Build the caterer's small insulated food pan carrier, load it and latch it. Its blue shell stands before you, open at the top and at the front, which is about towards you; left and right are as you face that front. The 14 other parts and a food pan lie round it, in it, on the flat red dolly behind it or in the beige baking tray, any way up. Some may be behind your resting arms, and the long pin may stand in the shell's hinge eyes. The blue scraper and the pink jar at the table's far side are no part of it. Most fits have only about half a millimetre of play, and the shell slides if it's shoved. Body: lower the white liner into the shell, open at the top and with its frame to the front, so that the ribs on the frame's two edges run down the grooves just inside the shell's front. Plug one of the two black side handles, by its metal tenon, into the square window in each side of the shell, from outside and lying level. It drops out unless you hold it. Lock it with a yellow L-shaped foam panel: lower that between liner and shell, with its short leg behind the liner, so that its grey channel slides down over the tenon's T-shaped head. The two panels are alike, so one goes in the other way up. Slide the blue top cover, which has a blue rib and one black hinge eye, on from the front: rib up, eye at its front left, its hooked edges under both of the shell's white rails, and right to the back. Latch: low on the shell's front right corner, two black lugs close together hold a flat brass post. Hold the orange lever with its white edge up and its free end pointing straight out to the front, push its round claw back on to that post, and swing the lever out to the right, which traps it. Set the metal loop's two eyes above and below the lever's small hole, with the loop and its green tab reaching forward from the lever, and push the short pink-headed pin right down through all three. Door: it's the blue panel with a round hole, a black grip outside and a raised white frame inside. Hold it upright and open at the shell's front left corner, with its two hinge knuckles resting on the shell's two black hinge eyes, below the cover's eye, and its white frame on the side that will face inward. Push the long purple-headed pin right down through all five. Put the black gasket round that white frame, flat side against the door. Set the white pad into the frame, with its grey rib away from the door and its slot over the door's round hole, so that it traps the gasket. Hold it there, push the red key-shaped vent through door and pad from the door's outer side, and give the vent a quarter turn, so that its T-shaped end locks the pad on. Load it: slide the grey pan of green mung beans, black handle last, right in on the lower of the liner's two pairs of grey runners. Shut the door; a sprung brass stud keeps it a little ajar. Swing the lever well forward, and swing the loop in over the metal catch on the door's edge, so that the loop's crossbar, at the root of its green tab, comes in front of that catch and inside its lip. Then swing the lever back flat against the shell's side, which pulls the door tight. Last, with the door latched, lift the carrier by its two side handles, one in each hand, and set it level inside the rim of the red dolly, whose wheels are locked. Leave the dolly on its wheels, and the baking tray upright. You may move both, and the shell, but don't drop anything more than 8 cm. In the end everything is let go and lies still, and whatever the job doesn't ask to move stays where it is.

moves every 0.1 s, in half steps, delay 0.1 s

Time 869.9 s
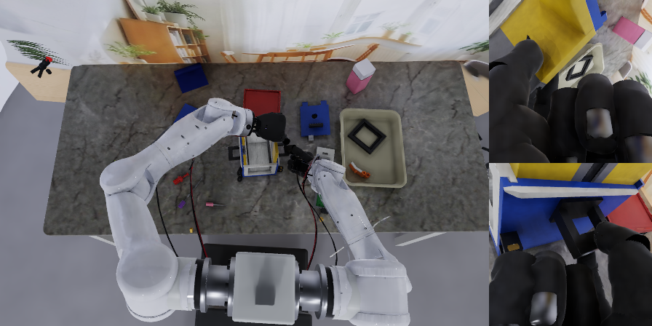C570 R539798371445506584501400507009e594756258 L526774374512599499599488505008e427721314

hold
hold
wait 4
L500506500
L498512500502500498495
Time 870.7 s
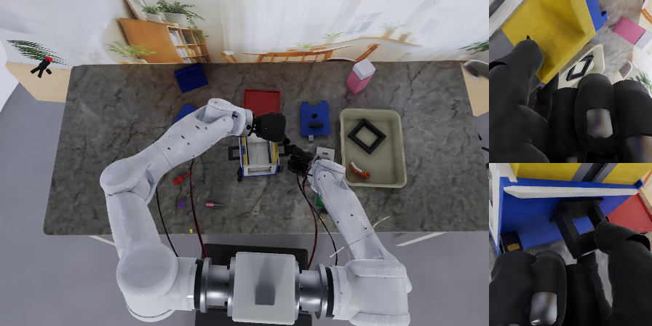C570 R539798371445506584501400507009e594756258 L526775374512599499599488505008e427721314

L498510500
L498510500
L500510502
L500512500
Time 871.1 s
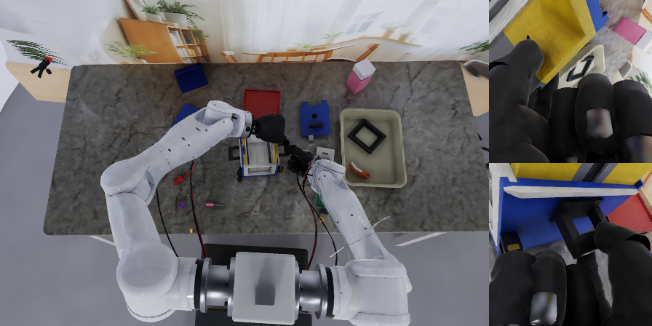C570 R539798371445506584501400507009e594756258 L526777374513599500599487505008e427722314

L500510500
L500506500
hold
hold
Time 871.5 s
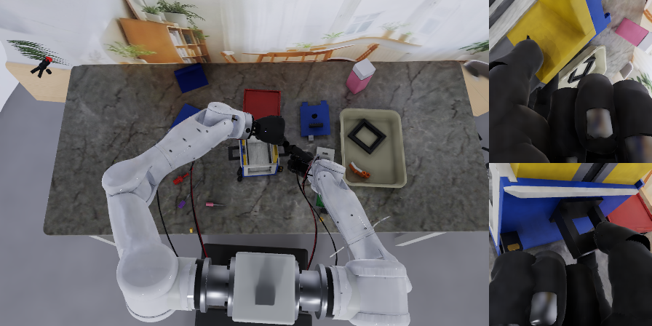C570 R539798371445506584501400507009e594756258 L526779374513599500599487505008e428723314

hold
R500500500500500500515
R500500500500500500515
R500500500500500500509
R506500502
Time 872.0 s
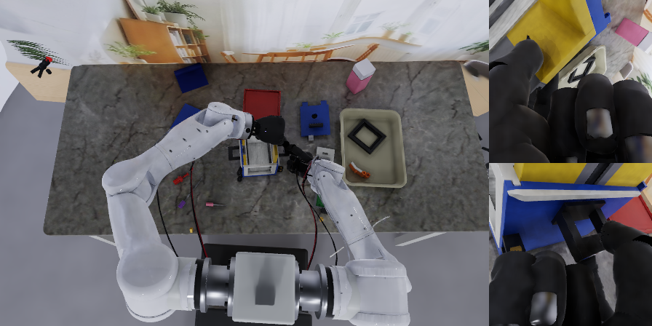C570 R538798371445506583501400507017e593756258 L526779374513599500599487505008e428723314

R506500502
R506500502
R504500502
hold
hold
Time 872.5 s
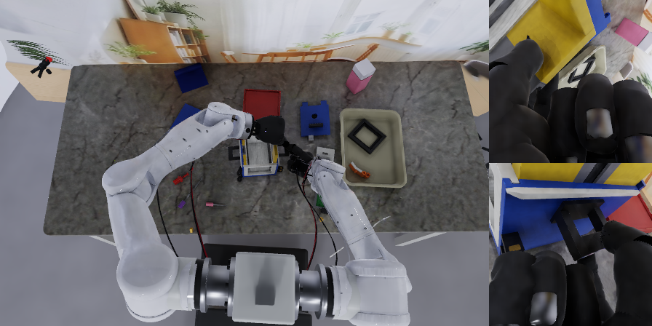C570 R539798371445506583501400507017e594755258 L526779374513599500599487505008e428723314

R524500499
R548500498
R560502497 L500510500
R552502497 L500518500
R534504498 L498518500
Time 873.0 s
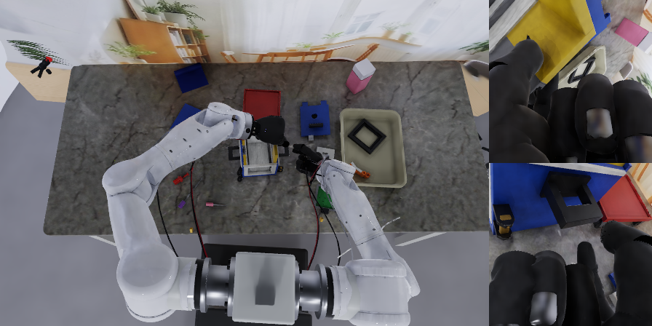C570 R547798371445505584501400507017e598754257 L526780374513599500599487505008e428723314

R514504497 L498520500
R502504498 L500526500
L498528498
L498522498
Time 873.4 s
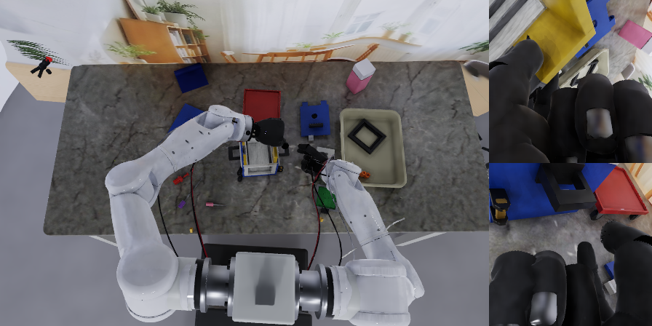C570 R550798371446505584501400507017e600753256 L526784374513599500599487505008e429724314

Re510494506 L498518498
Re510494506 L500512498
L500512498
L500514498
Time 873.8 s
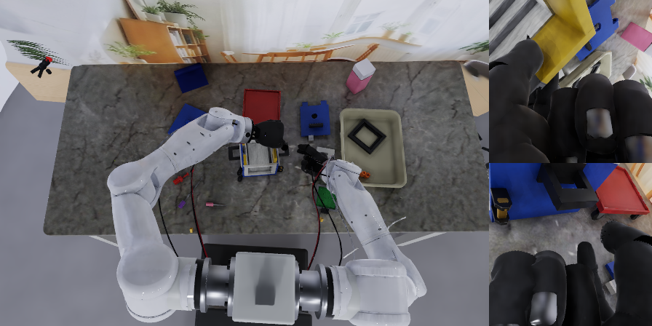C570 R550798371445506584501400507017e601752257 L526787374513599500599487505008e430725313

L498518498
L498516500
L498510500
L500504498
